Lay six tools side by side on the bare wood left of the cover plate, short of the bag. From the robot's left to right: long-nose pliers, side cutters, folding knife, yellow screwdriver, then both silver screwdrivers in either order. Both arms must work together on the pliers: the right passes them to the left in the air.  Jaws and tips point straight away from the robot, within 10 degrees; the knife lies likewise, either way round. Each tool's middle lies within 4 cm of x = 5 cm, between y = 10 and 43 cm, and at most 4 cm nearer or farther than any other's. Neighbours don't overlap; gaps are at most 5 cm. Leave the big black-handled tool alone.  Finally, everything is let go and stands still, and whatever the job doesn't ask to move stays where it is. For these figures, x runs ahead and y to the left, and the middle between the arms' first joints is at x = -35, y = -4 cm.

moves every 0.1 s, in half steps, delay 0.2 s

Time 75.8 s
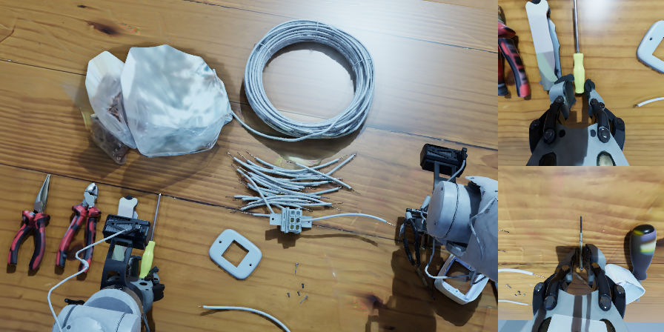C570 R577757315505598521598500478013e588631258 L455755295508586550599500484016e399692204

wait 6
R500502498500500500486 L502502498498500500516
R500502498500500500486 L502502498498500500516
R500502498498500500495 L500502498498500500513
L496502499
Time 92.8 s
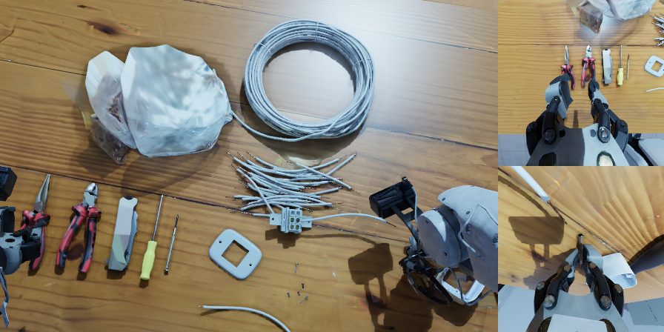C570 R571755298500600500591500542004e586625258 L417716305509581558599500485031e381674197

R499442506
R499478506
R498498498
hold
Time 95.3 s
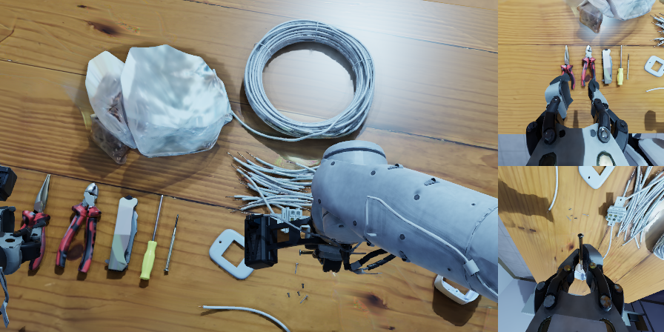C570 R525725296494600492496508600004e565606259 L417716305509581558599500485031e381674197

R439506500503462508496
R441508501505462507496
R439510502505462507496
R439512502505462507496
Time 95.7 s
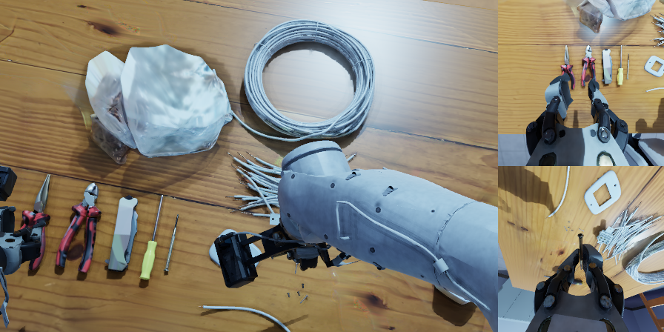C570 R514725297492599493468504595004e561609260 L417716305509581558599500485031e381674197

R439514502505462507496
R441518501505462505496
R441520501507462505496
R441522501507462507496
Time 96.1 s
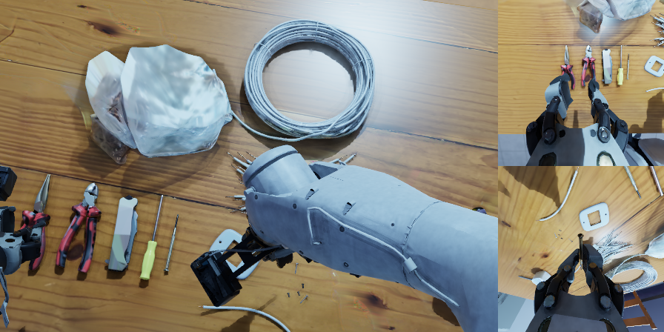C570 R505727298489599495445498584004e558614262 L417716305509581558599500485031e381674197

R441524501507462507496
R442526503507464505496
R441530501509464505496
R442532503509464507496
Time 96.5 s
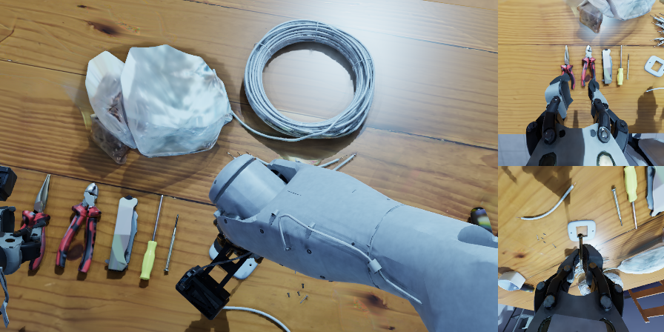C570 R492732300487599498422491562004e551621264 L417716305509581558599500485031e381674197

R446534503509464505496
R448536506511464504496
R448540504511462504496
R452542504511466502496
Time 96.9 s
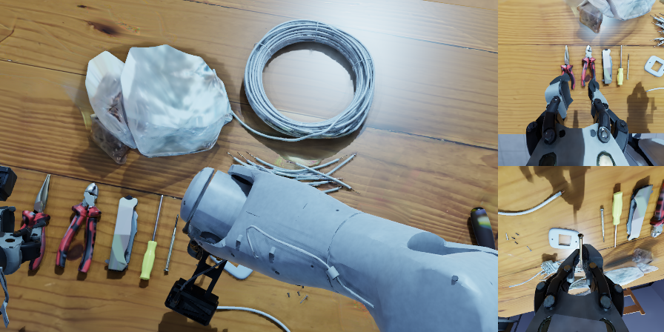C570 R481738301483598502409483538004e543627264 L417716305509581558599500485031e381674197

R470528501506480501496e488544500
R488532498500492502496e507548503
R489536498
R493538497498500502496
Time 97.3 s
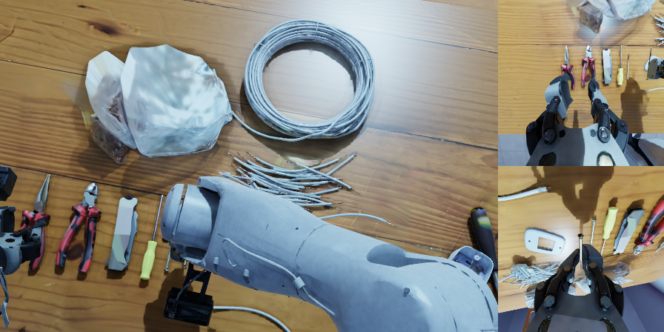C570 R474745302481598505403481517004e537635263 L417716305509581558599500485031e381674197

R495532497
R497526496500498500496
R495520497e508532499
R496516499e512532498
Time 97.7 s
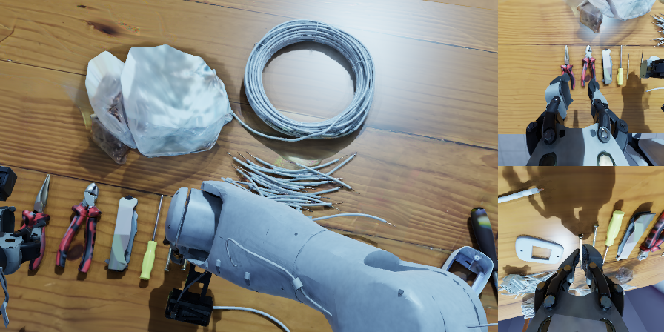C570 R473752302480598504404479518004e537642263 L417716305509581558599500485031e381674197

R493514495
R495514497500500500496
R498514498
R496512499
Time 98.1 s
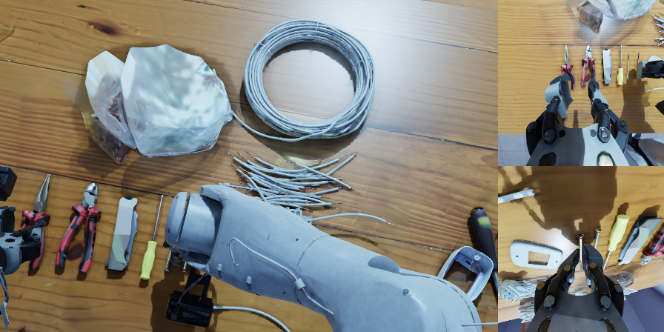C570 R473755302480598504404479517004e538646262 L417716305509581558599500485031e381674197

R498506498e506516499
Re508512501
R495500497
R495500497
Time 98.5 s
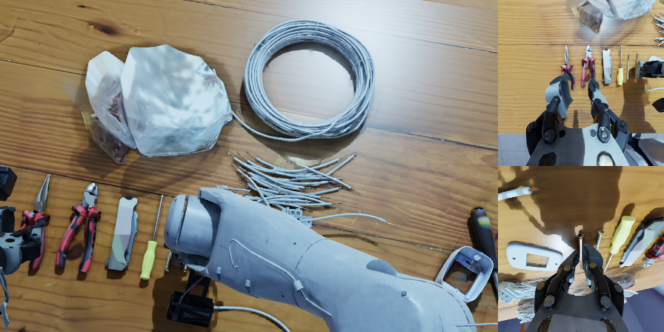C570 R473757303481598505403480516004e537648262 L417716305509581558599500485031e381674197

hold
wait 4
R500500500500498500515
R500500500500498500515
R500500500500500500511
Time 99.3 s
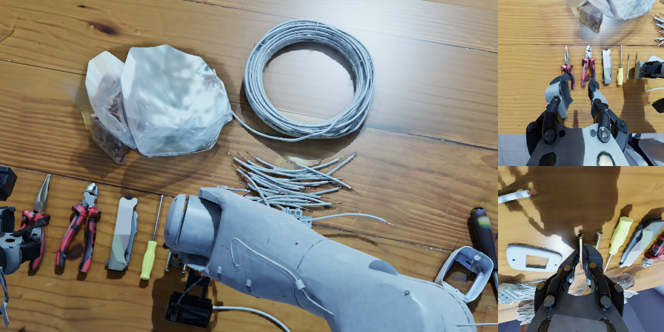C570 R472757302480598504403480516005e538649262 L417716305509581558599500485031e381674197

R504502499
R506502499
R506502499
R506504499
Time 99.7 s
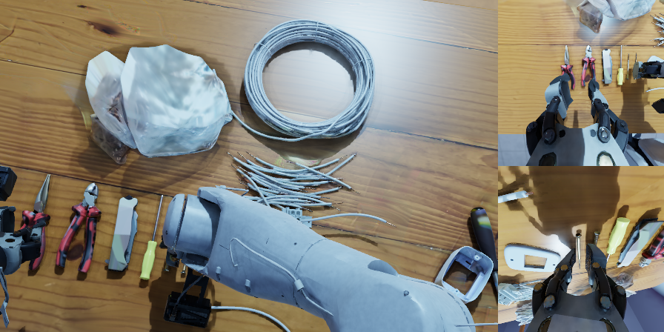C570 R472756302480598504403479516017e538648262 L417716305509581558599500485031e381674197

R504478499
R504454499
R513422504
R529410501
R551414500
R566424493
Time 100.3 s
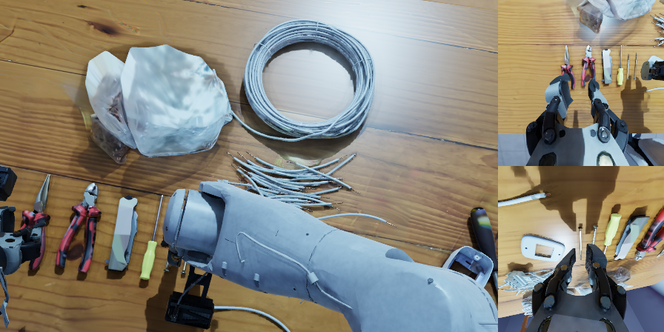C570 R474747301481598503403480516018e543641264 L417716305509581558599500485031e381674197

R576430492
R573430490
R573430490e556410481
R573430490e550406472
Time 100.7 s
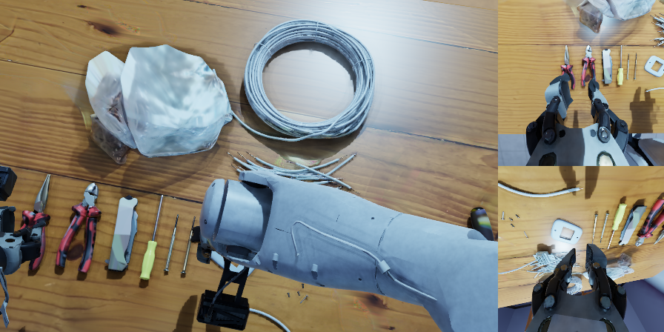C570 R488732299481598503403480516018e558626265 L417716305509581558599500485031e381674197

R551456500
R517484503
hold
hold
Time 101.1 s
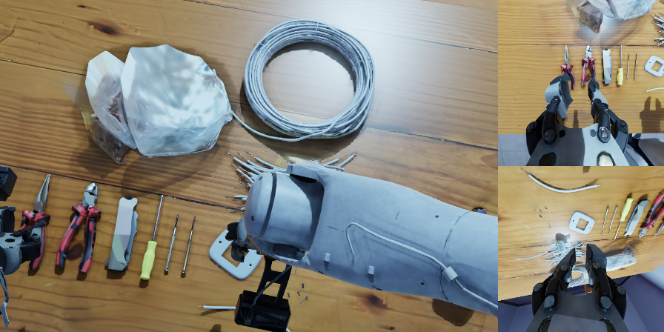C570 R500722298481598504403480516018e566613261 L417716305509581558599500485031e381674197

hold
hold
hold
hold
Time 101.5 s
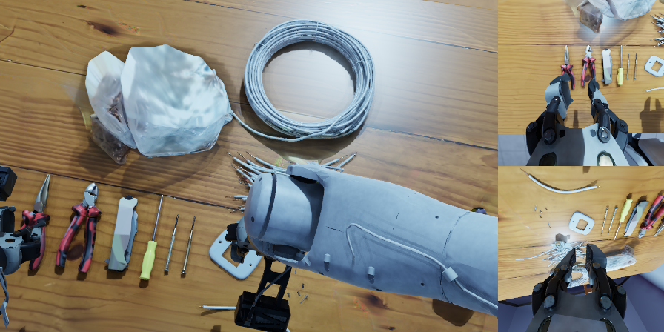C570 R499722298480598504403480516018e567613261 L417716305509581558599500485031e381674197

hold
hold
hold
hold
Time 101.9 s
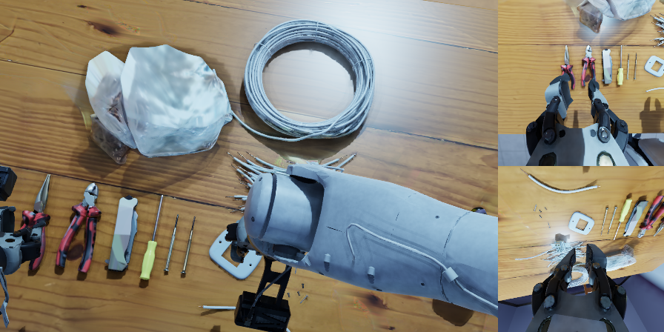C570 R499722298480598504403480516018e567613261 L417716305509581558599500485031e381674197

hold
hold
hold
hold
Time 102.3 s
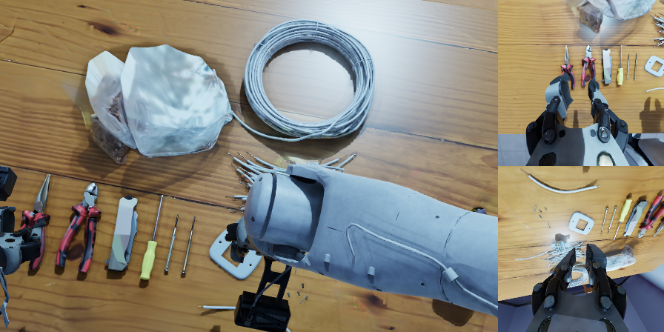C570 R499722298480598504403480516018e567613261 L417716305509581558599500485031e381674197

done
